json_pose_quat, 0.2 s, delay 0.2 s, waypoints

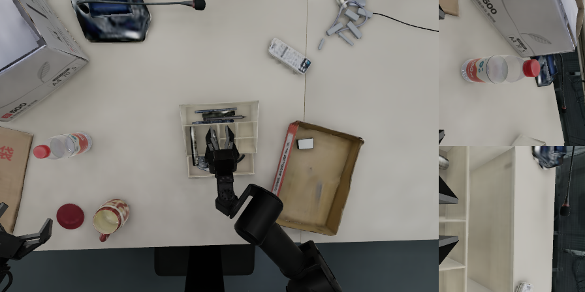R 439 -38 87, 79 8 -61, 10 -99 0, 38. L 251 441 200, 74 -28 -61, -36 -93 -1, 107. Camera 498 -3 877, -13 -4 -99, 2 -100 4
{"right": {"position": [0.439, -0.038, 0.087], "rotation": [0.021, -0.897, -0.046, -0.439], "gripper": 0.038}, "left": {"position": [0.251, 0.441, 0.200], "rotation": [0.077, 0.881, -0.165, 0.437], "gripper": 0.107}}

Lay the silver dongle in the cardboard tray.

{"right": {"position": [0.399, -0.043, 0.135], "rotation": [0.033, -0.895, -0.107, -0.431], "gripper": 0.040}}
